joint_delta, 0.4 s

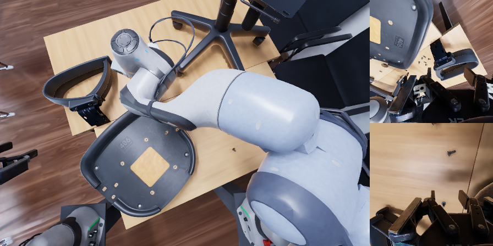R joints 23 46 21 -82 -23 133 -63, 599 84 94, 15 6 -99, -90 -40 -16, 53. L joints -37 -85 38 -171 44 116 -13, 319 379 318, 45 -15 -88, 33 94 1, 71. Camera 290 -54 742, 18 -4 -98, -6 -100 3

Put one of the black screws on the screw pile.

R466384486314532564615499 L500500500500500500500499
